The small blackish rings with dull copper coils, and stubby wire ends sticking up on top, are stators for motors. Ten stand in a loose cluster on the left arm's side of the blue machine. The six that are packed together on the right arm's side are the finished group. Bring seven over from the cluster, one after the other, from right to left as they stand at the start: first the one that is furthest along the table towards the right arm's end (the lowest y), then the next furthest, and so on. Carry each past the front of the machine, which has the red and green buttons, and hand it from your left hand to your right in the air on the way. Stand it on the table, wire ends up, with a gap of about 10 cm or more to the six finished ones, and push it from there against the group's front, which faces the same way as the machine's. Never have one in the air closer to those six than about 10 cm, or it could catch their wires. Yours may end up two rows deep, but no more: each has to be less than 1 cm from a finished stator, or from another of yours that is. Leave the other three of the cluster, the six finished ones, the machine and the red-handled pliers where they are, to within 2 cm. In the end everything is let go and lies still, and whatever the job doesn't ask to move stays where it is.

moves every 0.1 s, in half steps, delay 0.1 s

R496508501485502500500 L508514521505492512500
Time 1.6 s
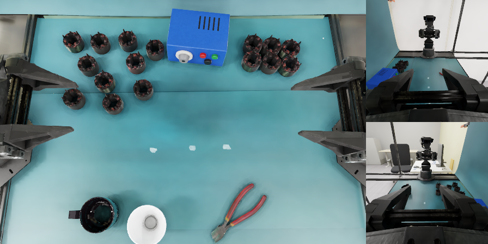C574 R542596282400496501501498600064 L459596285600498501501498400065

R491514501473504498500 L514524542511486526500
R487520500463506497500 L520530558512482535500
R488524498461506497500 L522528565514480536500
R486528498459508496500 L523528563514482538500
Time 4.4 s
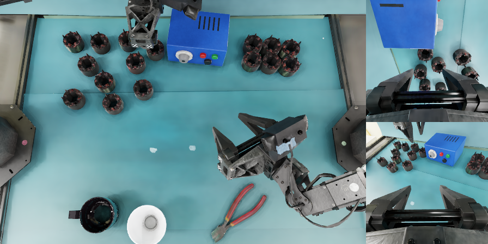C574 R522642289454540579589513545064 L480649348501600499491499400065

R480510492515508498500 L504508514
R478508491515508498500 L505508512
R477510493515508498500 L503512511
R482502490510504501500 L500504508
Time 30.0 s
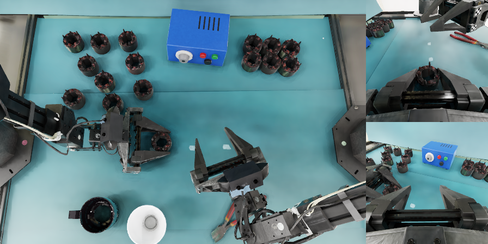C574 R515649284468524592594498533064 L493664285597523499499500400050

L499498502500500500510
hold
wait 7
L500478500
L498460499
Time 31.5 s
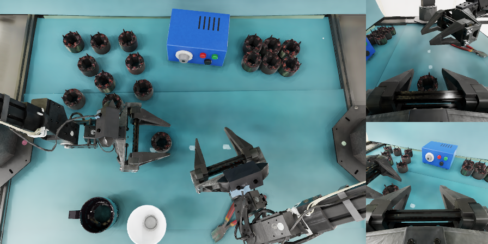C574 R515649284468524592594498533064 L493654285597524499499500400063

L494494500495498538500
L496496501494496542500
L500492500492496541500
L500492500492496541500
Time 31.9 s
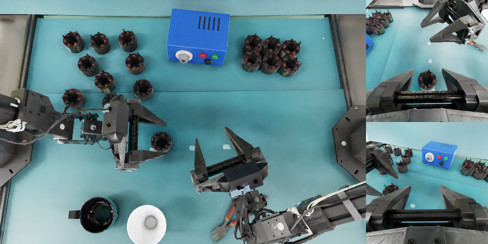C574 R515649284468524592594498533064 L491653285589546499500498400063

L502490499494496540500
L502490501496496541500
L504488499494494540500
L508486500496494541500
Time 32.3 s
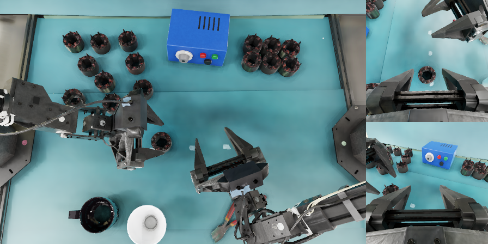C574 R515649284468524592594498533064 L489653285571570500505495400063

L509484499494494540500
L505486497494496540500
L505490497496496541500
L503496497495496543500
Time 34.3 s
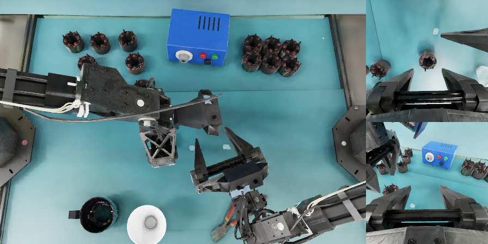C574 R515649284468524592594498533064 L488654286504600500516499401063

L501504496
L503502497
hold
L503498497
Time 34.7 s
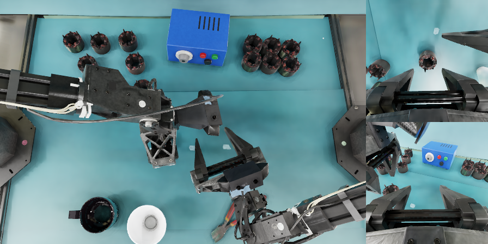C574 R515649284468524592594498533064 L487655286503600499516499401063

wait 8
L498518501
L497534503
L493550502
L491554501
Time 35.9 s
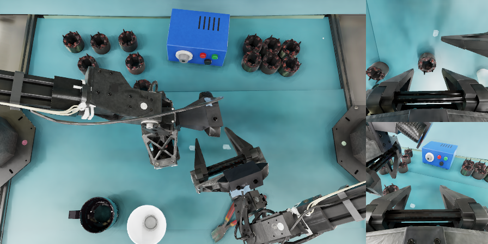C574 R515649284468524592594498533064 L488659285504600499516499401063

L491540501
L491530501
L491524501
L491520501
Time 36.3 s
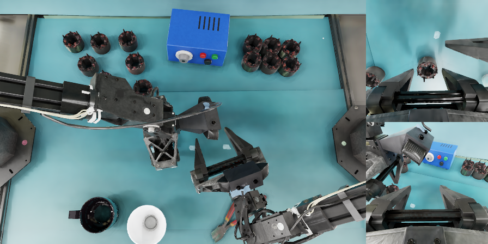C574 R515649284468524592594498533064 L488663285505600499516499401063

L491514501
L491510501
L491508501
L491508501
L491508501
L493508502499500502460
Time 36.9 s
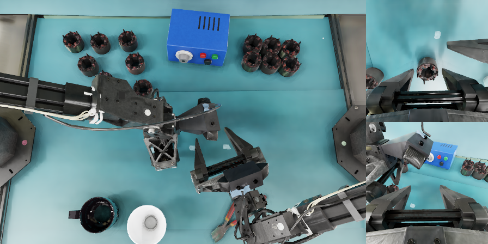C574 R515649284468524592594498533064 L488665285504600499516499401063

L496504501499500502460
L497502503499500502471
L498502501499500502475
L498502501499500502475
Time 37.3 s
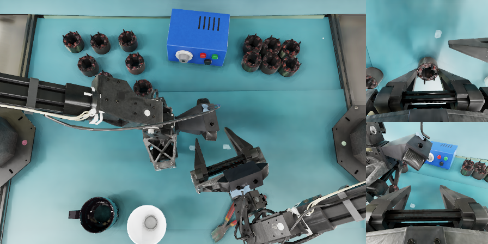C574 R515649284468524592594498533064 L487665285504600499516499401046

L499500502500500500475
L500492500
L498484499
L498474499
L504464501
L508464500
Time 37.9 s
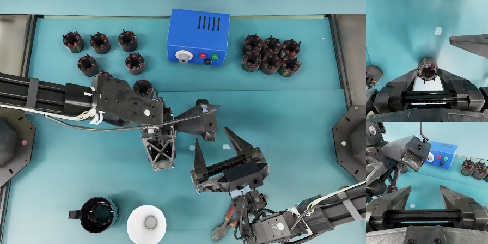C574 R515649284468524592594498533064 L486665285501600499516499401046

L514466502500500492490
L516470503500500492490
L516472503500500492490
L516472501500500492490
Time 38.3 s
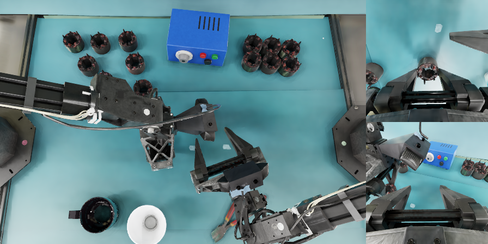C574 R515649284468524592594498533064 L485664285499600499516499401046

L516472503500500492490
L512480502500500494490
L506488500
L503494503
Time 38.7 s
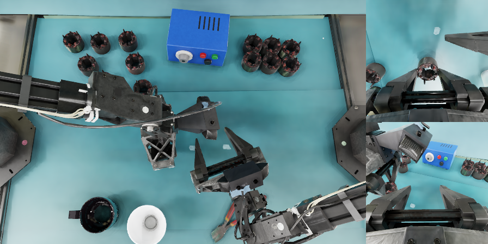C574 R515649284468524592594498533064 L487661285502600499516499401046

hold
hold
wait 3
L501484509
L501464519
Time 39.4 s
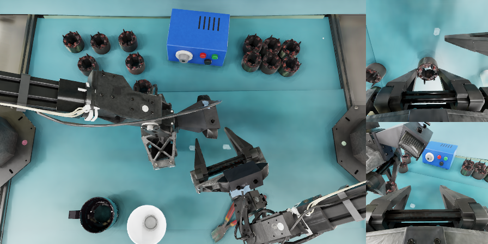C574 R515649284468524592594498533064 L487660285503600499516498401046

L505444531500498500490
L508432536501494498490
L523438542500490500490
L539446545500488500490
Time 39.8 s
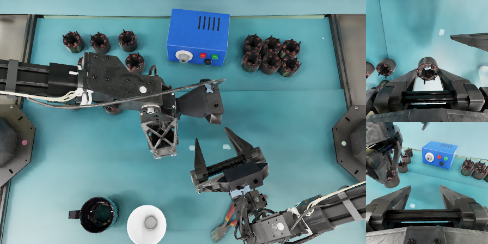C574 R515649284468524592594498533064 L488651291503600499518498402046

L557472540502486501490
L562502531501488504490
L547516518501492504490
L541516508499492504490
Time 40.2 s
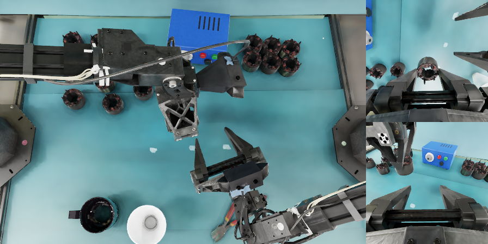C574 R515649284468524592594498533064 L498644297505600500525498403046

L541516504499492504490
L539516503499492502490
L531514501501494502490
L525516499501494504490
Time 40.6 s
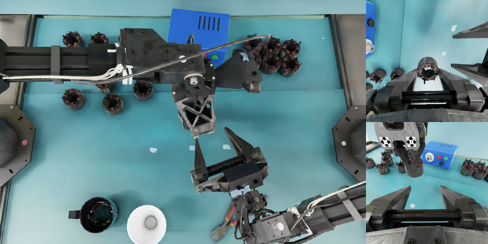C574 R515649284468524592594498533064 L505644298505600500529498404046

L517514499
L514514496
L514514496499496502490
L516514496
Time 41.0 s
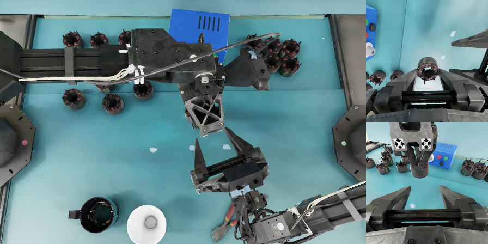C574 R515649284468524592594498533064 L508644299504600500531498405046

L518512495
L516514496499496502490
L510512495
L504514493
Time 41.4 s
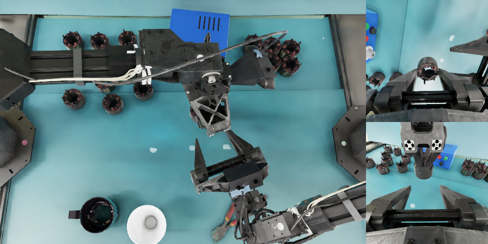C574 R515649284468524592594498533064 L511645299505600500532498405046

L502512492
L502512494
L502512494
L500514492
L500510494
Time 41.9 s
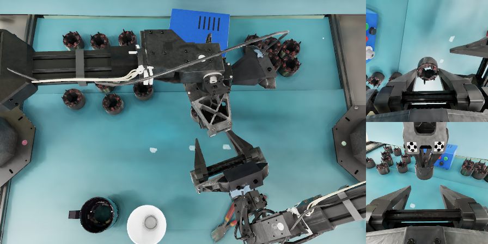C574 R515649284468524592594498533064 L511645299504600500533498406046

L500506494
L500504494
L501504498
hold
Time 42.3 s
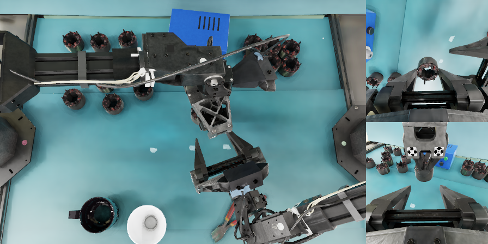C574 R515649284468524592594498533064 L511646298504600499533498406046

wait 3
R489498522
R478496544
R473496561
R476496566
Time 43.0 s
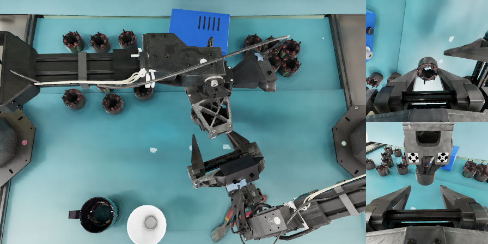C574 R512648290468524592594498533064 L511646298504600499533498406046

R480496552
R485498542
R493496523
R498498508
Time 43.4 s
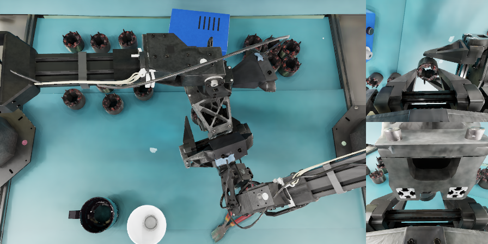C574 R510649298469524592594498533064 L511646298504600499533498406046

hold
R504498501
hold
hold
R502496501500500500460
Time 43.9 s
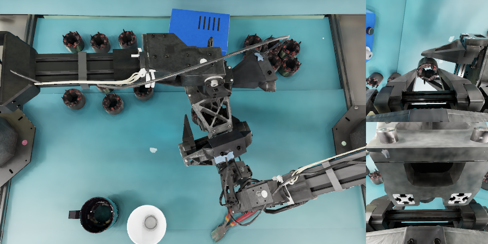C574 R510649298468524592594498533064 L511646298504600499533498406046

R500496500500500500460
R500496500499500502470
R500496500499500502478
R500496500501500502478
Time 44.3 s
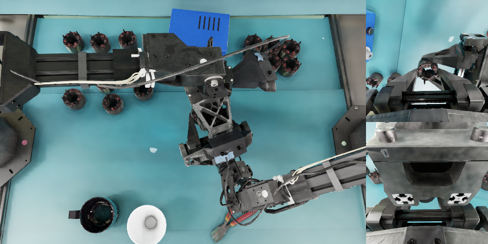C574 R510649298468524592594497533043 L511646298504600499533498406046

R500496500501500502478
L501500498499500502514
R498496499 L500500500499500502512
L501500498500500500509
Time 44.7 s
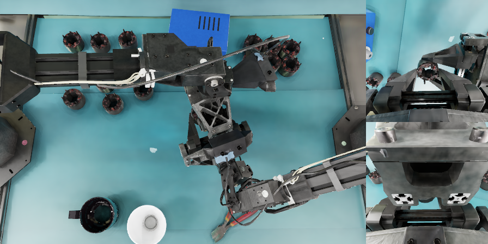C574 R510649298468524592594498533043 L511646298503600499533498406051

L504498501
hold
hold
R500510500 L501486502
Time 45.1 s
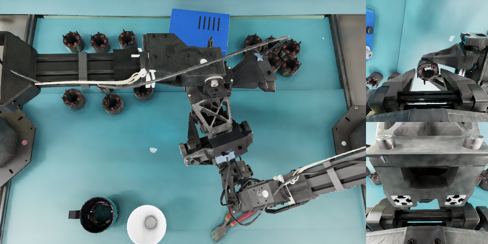C574 R510648298468523592594498533043 L511646298503600499533498406056

R500520500 L500472500
R501530496 L499454502
R503542497 L499442504
R517536491 L487446515
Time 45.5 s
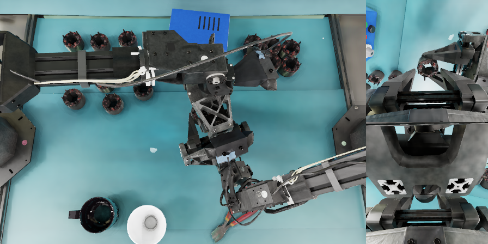C574 R510649298468523592594500533043 L510643298502600499533499406056

R530530484 L472452529
R554528479500504494490 L454466540
R575522481499512496490 L442480547
R563516486499512496490 L452488535
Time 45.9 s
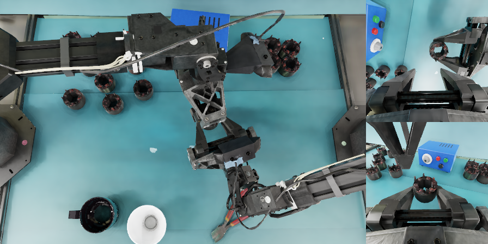C574 R517654296471523593595499530043 L504638303502600499533499406056

R567510493499516498490 L453494530501500498508
R576510498498522499490 L450500527501500498508
R576510498499524498490 L451502525
R578510499497524497490 L447502530
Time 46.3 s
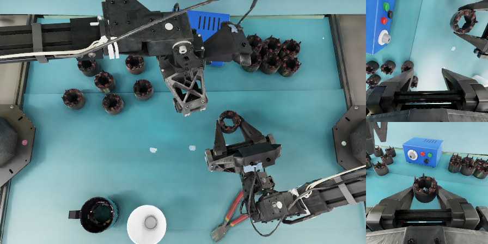C574 R527655295479524595598499521043 L497639307503600499533499406063

R585512503497526497490 L445506529
R579512503499524498490 L450504529
R580510504499524498490 L448506528
R587510501499526496490 L445506529
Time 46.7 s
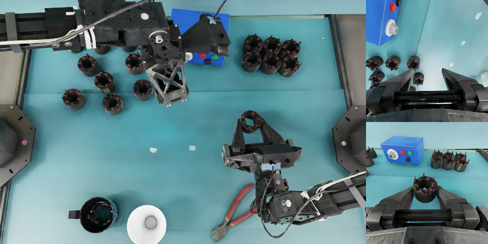C574 R541656295495526596600501505043 L488640313503600500533499406063

R581510502499524496490 L448508526
R582518504499526496490 L450516527
R580524504497526497490 L451524523
R579526503497524495490 L456528522
